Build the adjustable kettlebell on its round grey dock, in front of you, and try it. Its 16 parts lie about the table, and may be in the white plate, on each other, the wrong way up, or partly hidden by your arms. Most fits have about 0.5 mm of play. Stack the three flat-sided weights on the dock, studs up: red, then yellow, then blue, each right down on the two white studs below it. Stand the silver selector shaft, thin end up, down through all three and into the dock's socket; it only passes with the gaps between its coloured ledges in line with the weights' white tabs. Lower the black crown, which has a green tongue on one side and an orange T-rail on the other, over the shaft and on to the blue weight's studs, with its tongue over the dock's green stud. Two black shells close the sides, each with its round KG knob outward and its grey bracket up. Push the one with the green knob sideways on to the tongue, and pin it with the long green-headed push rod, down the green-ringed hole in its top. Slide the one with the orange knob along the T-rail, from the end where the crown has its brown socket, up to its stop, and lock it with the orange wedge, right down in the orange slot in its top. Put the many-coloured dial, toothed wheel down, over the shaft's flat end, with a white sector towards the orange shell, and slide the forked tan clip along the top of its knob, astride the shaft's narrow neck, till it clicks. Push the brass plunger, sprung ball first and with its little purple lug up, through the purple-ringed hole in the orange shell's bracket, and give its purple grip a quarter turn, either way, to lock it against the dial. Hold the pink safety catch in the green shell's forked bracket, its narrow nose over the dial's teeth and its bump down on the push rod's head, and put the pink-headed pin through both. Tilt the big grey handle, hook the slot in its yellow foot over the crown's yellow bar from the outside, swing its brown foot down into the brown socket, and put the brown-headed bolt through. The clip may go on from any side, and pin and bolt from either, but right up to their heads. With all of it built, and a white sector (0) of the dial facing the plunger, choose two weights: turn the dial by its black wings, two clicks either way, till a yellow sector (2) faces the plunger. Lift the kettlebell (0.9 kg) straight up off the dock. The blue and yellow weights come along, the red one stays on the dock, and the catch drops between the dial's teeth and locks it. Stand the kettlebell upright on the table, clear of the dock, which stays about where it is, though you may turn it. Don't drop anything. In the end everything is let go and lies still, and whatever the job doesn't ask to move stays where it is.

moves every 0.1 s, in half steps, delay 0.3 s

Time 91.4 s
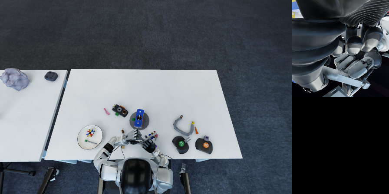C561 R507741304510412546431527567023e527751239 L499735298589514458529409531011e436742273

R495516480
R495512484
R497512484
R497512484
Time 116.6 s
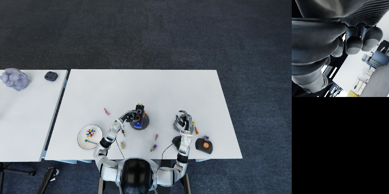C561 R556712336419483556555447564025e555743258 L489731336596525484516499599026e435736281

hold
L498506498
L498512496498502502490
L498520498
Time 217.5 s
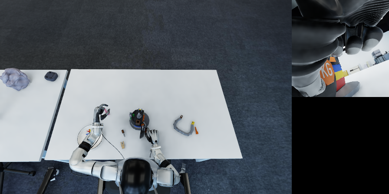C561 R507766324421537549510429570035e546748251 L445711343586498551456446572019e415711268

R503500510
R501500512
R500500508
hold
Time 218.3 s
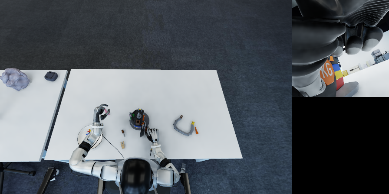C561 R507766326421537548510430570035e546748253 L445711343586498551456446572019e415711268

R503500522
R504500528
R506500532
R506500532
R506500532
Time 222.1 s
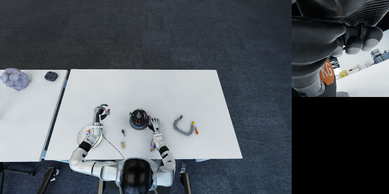C561 R510766345421536549511430571041e541745271 L445711343586498551456446572019e415711268

R515498489
R517496487
R515498487
R515498487
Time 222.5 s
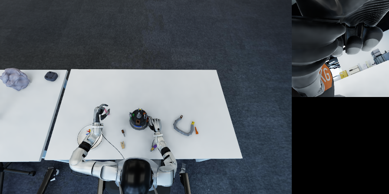C561 R512765344420536549511430570041e544745269 L445711343586498551456446572019e415711268

R515498489
R513500491
R510502493
R506506494
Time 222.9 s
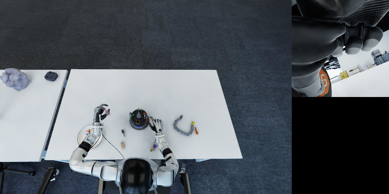C561 R515764343420536549511430570041e546745267 L445711343586498551456446572019e415711268

R504506494
R504506494
R504506494
R504506498
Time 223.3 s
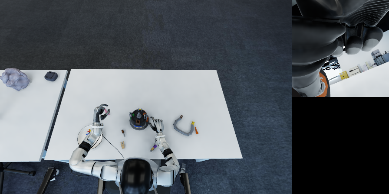C561 R515763342420536549511430570041e547745266 L445711343586498551456446572019e415711268

R504504498
hold
hold
hold
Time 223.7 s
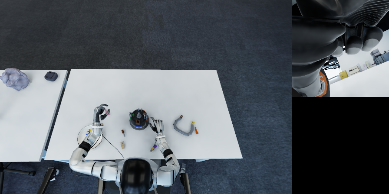C561 R516764342420536549512430571041e547745266 L445711343586498551456446572019e415711268

hold
R524502493500502502500
R549506485498506504500
R584508473495514512500
R606508467491522521500
R622506462488532527496
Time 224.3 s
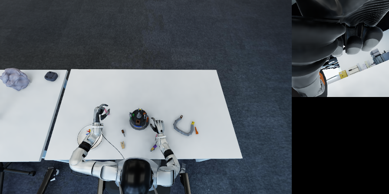C561 R519765341421537549512431571041e548745264 L445711343586498551456446572019e415711268

R628502464486538531500
R632500462482548533500
R634498464480554535500
R632498466476560536495
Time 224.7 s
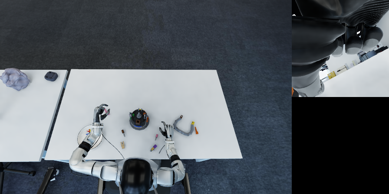C561 R538768334426533558530438573041e554743256 L445711343586498551456446572019e415711268

R632496468474562536495
R626498470470564536500
R622498470468564534500
R619500473466564534500
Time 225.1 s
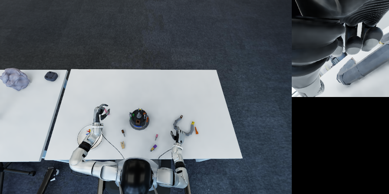C561 R561769327442528576563457564038e557742247 L445711343586498551456446572019e415711268

R618502471462562532500
R615502475462562530500
R613504475460560527500
R597512478461554522500
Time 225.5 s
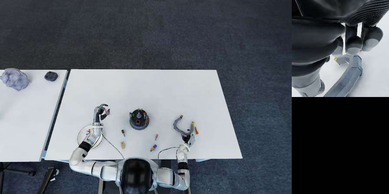C561 R582769322467534588590483540037e559740246 L445711343586498551456446572019e415711268

R583518479463546518500
R555534489475530512500
R536546496484514505500
R520536497492504498500
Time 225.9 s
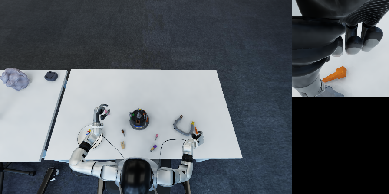C561 R599768321490549587599503510037e562737257 L445711343586498551456446572019e415711268

R512516497
R506502498
R504498500
R504498500
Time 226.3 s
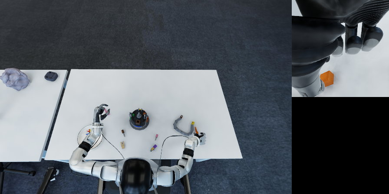C561 R604774321496556583600508500037e562735264 L445711343586498551456446572019e415711268

hold
hold
hold
hold
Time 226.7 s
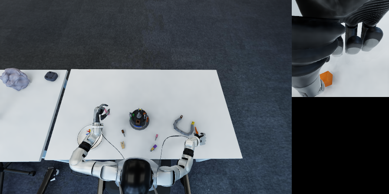C561 R604774321496556583600507500037e562735264 L445711343586498551456446572019e415711268

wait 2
R500506504
R498514508
R499522510
R499526510
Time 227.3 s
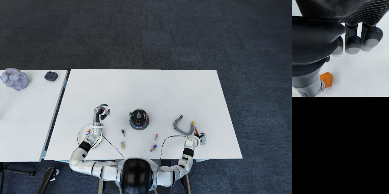C561 R605774321496556583600507500037e562735265 L445711343586498551456446572019e415711268

R501520510498500498485
R502516508498500498485
R502510504498500500476
R500508500500500500482
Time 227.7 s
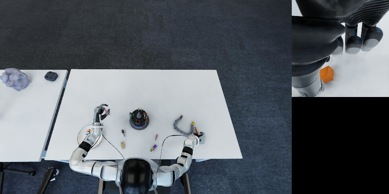C561 R604777323496556583600507500032e560735267 L445711343586498551456446572019e415711268

R496504500500500500489
R496504500500500500489
R496504498498500500489
R498494498
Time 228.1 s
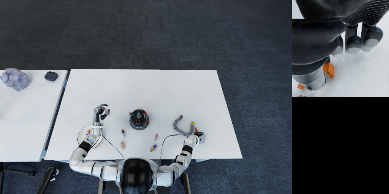C561 R605778324497556583600506500015e560734270 L445711343586498551456446572019e415711268

R496484498
R498468498
R498454500
R498466500
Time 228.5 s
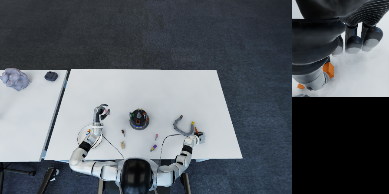C561 R605777324497557582600506500015e560734269 L445711343586498551456446572019e415711268

R498484500
hold
hold
hold
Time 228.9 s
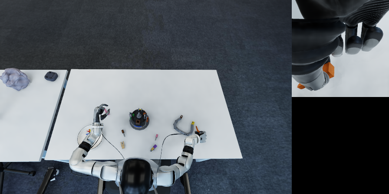C561 R605771324497557582600505501015e561733267 L445711343586498551456446572019e415711268

R484478503500496504490 L519506491506508506500
R468460506500492504490 L537512482513516511500
R427442511498474508490 L570524464526528524500
R397436514495460512490 L589532452532536532500
R371430514495444514490 L609538443541544540500
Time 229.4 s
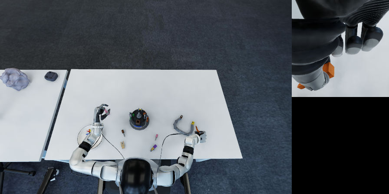C561 R603769324495557582600506502015e562733267 L446711342587498549458444572019e415712268

R359432513495436516490 L616538439545546541500
R352434505497430518490 L616540439545544543500
R352436503497426520490 L614540439543540543500
R352434499499422522490 L601536444538532538500
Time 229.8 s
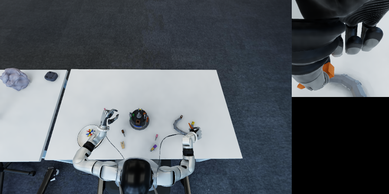C561 R587757327471557577596513526015e566730263 L461716335595506530484425565019e417718270

R353436495501420522490 L589530448534526532500
R353438491501418522490 L570518458521516521500
R355440489501418522490e509452521 L558508462511508509500
R357444485501418520490e502456530 L535502476e508520494
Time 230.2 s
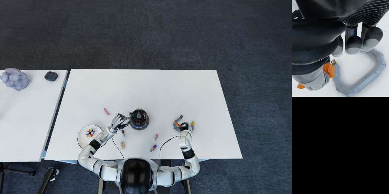C561 R562745328435553555573523565015e570723263 L480722325597523512516412544019e420723274

R357450481497418522490 L519502487
R356456477497418524490 L506498496
R360458477497420522490 L504496496
R377466480497430520490 L506498496
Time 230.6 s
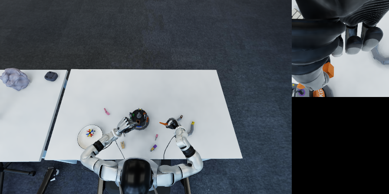C561 R537734327411543516530528591015e571715267 L488723320595529509524410537019e422726275

R391472483497438518490 L506498496
R419480489497456514490 L504500498
R439484494499470510490
R468488500500488506490
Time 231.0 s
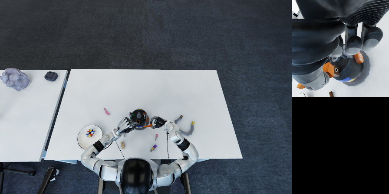C561 R511727322409531471480530593015e566714277 L488723320595529509524410537019e422727274

R486490503500496504490
R496490506
R496490506
R496490506
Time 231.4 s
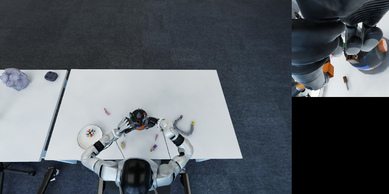C561 R501726320415525454462531587015e561714283 L489723320595529509524410537019e423727274

R496490504
R498490504
R500492504
R500494502
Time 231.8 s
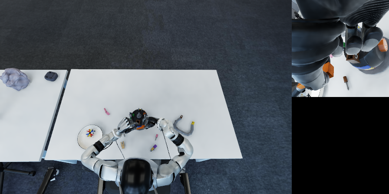C561 R501726321415525454462531587015e561714284 L489723320595529508524410537019e423727274

hold
hold
hold
hold
